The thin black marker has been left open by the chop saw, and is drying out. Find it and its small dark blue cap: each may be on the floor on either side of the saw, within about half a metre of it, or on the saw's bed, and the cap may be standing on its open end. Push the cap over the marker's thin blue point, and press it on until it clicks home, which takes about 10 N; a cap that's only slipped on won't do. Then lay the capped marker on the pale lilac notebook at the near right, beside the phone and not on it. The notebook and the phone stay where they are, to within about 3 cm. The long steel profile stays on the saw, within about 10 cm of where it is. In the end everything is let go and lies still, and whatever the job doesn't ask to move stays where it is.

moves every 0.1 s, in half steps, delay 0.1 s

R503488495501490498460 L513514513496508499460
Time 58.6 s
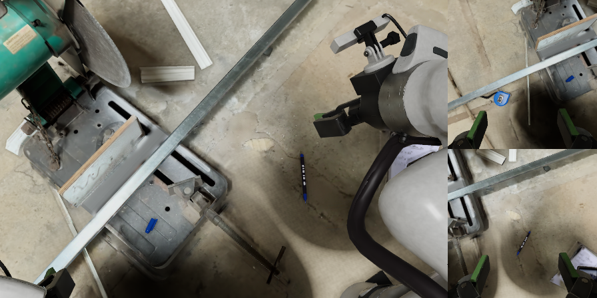C569 R546655327477589539585499553090e610609192 L428653255474588540587503550091e520609135

R507478490501480496460 L524526528491514499460
R512458479502462489460 L548550554482528498460
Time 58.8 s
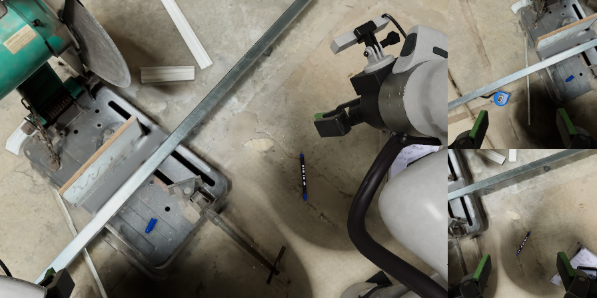C569 R546655327477589539584498555077e611609192 L429654255475588540587504548078e519608135

R516436469503448488460 L566568575476540496460
R519452467504434486466 L578586595472550496467
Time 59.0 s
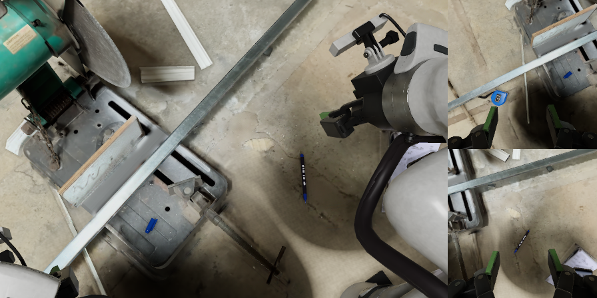C569 R547652325475590537577495563057e613610193 L434658259478590537591506541057e515606136

R522476467506426484476 L583596606470556494477
R516522479507422483486 L583604610467558495487
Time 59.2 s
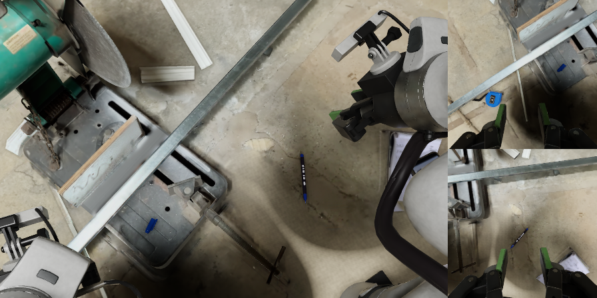C569 R548649323473590533565492575038e617611194 L440666265483593532596508529036e509600140

R509554489507422483500 L580608611466558494500
R503576499507420483500 L572618605464558493500
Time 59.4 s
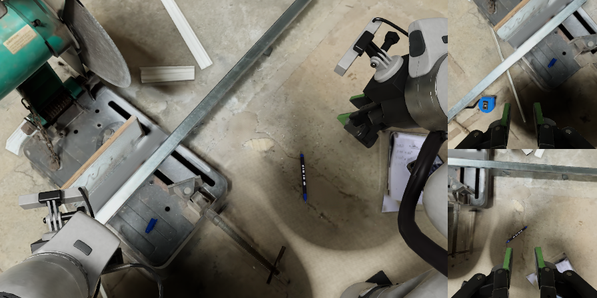C569 R550652322471591529550488586033e621612197 L446674272488596527599509514034e502594146

R499588502505420482500 L566626599465558491500
R496592507507420483500 L556638590465560491500
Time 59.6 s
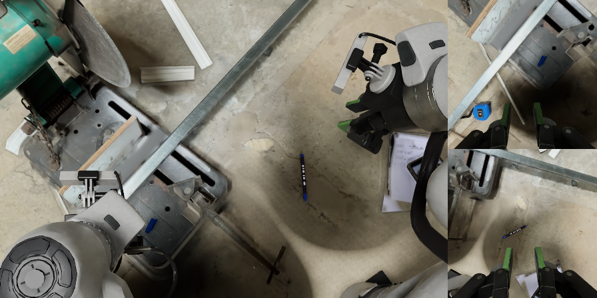C569 R550660322470593522526486595033e626612201 L453686279493598517600508495034e494587159

R493590514508420481500 L548648580465560491500
R491590518509420482500 L535648567469552492500
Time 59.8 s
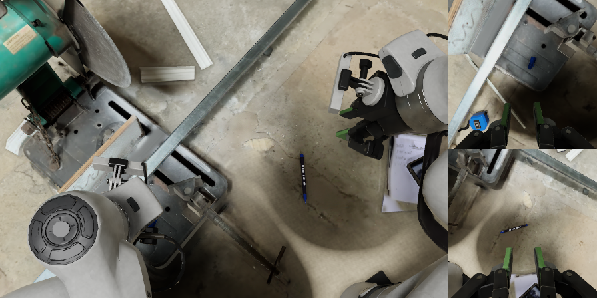C569 R550666322470594518512484598033e628612205 L456694282496599511598506484034e490584169

R492590519509420482500 L526646555474544492500
R492590519508420484500 L514630543483528493500
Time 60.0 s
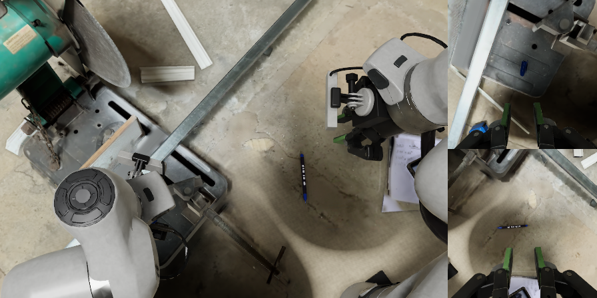C569 R550673323471595514491483598033e631610210 L458705285498600504596503472034e486582182

R494590520507422483500 L509612533491518496500
R494590520507422483500 L505580525496510495500
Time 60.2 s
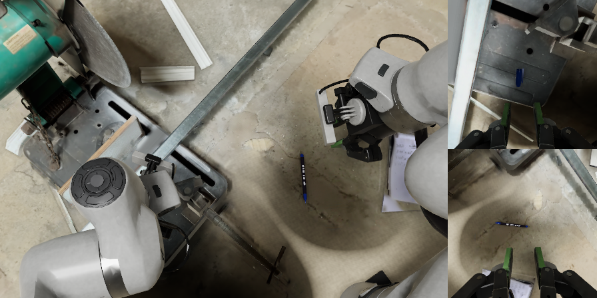C569 R550679323473596509472483594033e632608215 L459715287499600500595501468034e484582192

R493590522508422484500 L504554519499506497500
R494592520509422482500 L502524518
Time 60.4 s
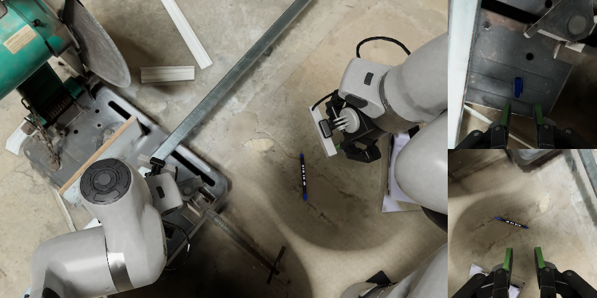C569 R549686324476597506453483587033e632606221 L459721287499600499594501466034e483582198

R494594520509422482500 L502506516
R495594518508422481500e488468598 L503496514
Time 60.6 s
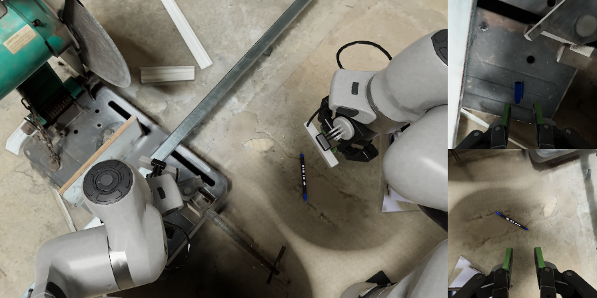C569 R549695325480598502433485573033e631602229 L459723287499600499594501466034e482583200

R495594518507420483500e481468600 L503494514
R496594517507420483500 L504494512
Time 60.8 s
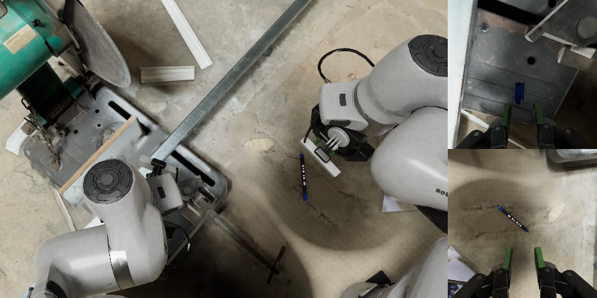C569 R549700325484599501423487562033e631601234 L459722288499600499594501466034e482583200

R497592519507422483500 L504494512
R499592519507422483500 L503496509
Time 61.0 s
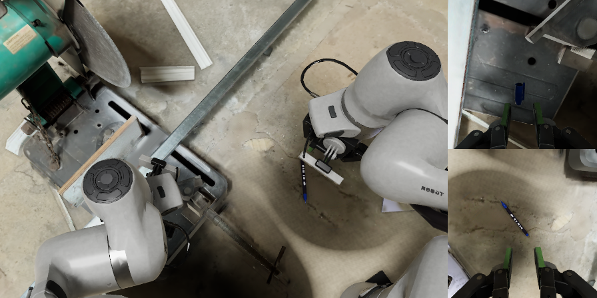C569 R549707325488599499411490545033e629599241 L459722288499600499594501466034e482583200

R501592520508422481500 L504498505
R501598520508426481500 L503500502
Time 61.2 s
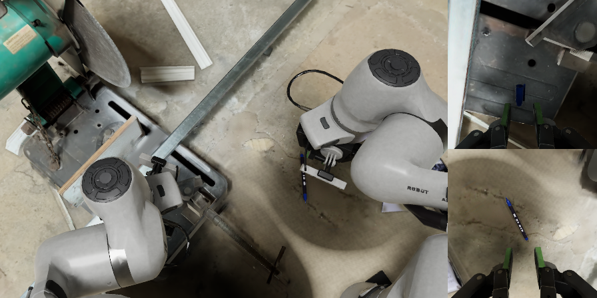C569 R549716325493600498403494523033e625596249 L459722289500600500594500465034e482583200

R503602521507428483500
R503610521506450487500
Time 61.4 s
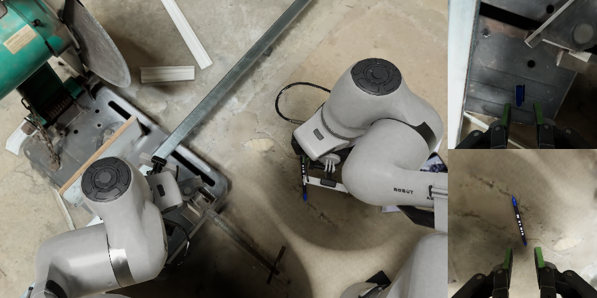C569 R548721325496600498401496510033e621594254 L459722289500600500594500465034e482583200

R506616521504470491500
R507598522506484492500
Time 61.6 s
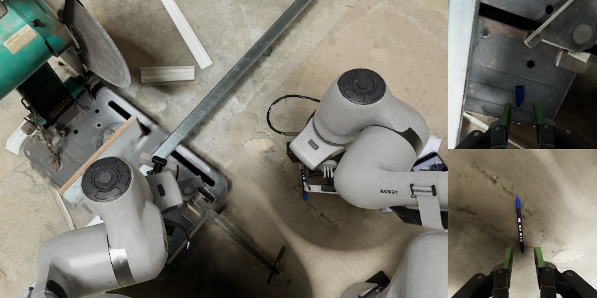C569 R547730325496600497400496501033e613591261 L459722289500600500594500465034e482583200

R510576521506490492500e389480573
R509548523507494493500e425490548
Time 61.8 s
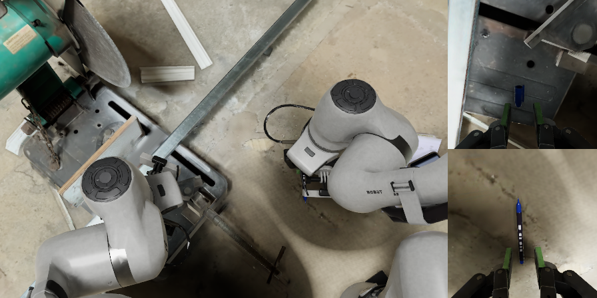C569 R548737325498600497400498498033e605589267 L459722289500600500594500465034e482583200

R506528523505496496500
R503512521
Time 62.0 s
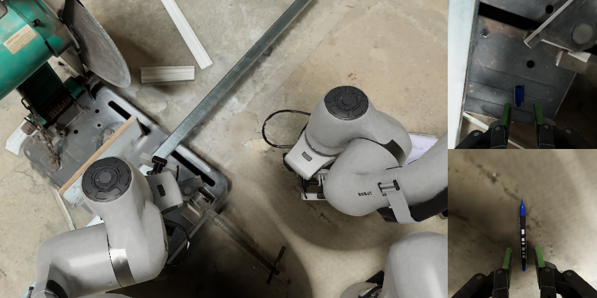C569 R549740326501600498400501497033e600588270 L459722289500600500594500465034e482583200

R499504519
R496500517
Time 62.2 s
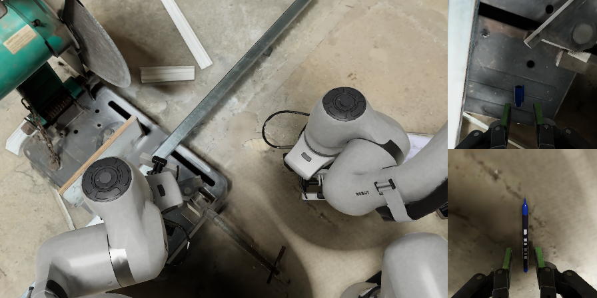C569 R549741326501600498400501497033e599588271 L459722289500600500594500465034e482583200

R496498514
R494498513
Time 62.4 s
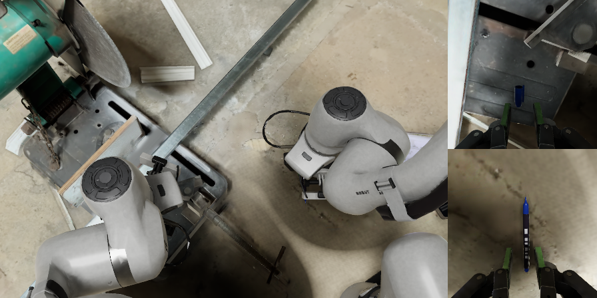C569 R549741326501600498400501497033e599588271 L459722289500600500594500465034e482583200

R494498513
R495498511
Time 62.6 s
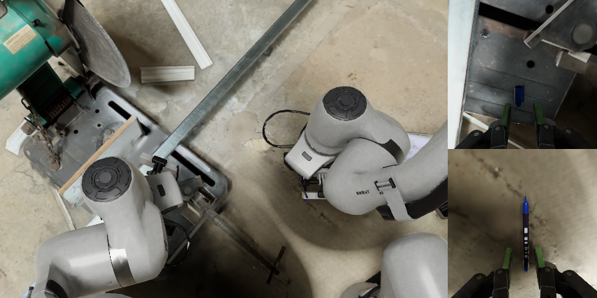C569 R549741327501600499400501496033e599589271 L459722289500600500594500465034e482583200

R496498507
R496498502
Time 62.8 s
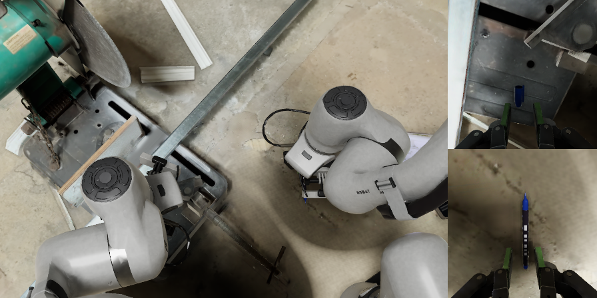C569 R549741328501600500400501496033e599589271 L459722289500600500594500465034e482583200

hold
hold
